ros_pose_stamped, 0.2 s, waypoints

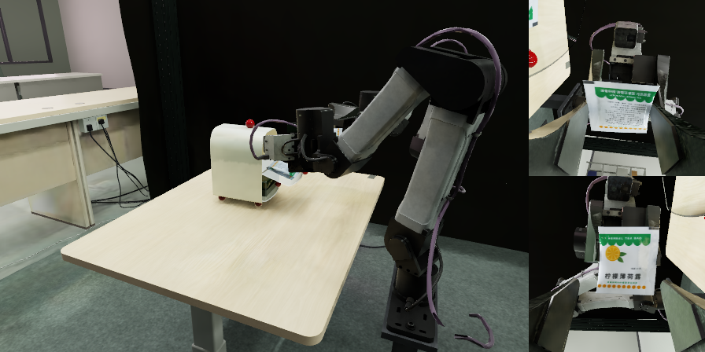R 233 -4 205, 49 87 1, 1 0 -100, 87. L 256 44 195, 37 -93 -9, 7 -7 100, 66. Camera 23 883 419, 40 -85 -34, -91 -42 0
right_pose: {position: {x: 0.2332, y: -0.0040, z: 0.2048}, orientation: {x: -0.682, y: 0.178, z: -0.181, w: 0.686}}
right_gripper: {position: 0.0870}
left_pose: {position: {x: 0.2558, y: 0.0436, z: 0.1947}, orientation: {x: 0.721, y: 0.154, z: 0.114, w: 0.666}}
left_gripper: {position: 0.0663}

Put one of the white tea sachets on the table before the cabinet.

right_pose: {position: {x: 0.2318, y: 0.0086, z: 0.1968}, orientation: {x: -0.690, y: 0.177, z: -0.174, w: 0.680}}
left_pose: {position: {x: 0.2555, y: 0.0436, z: 0.1940}, orientation: {x: 0.722, y: 0.155, z: 0.115, w: 0.665}}
left_gripper: {position: 0.0639}
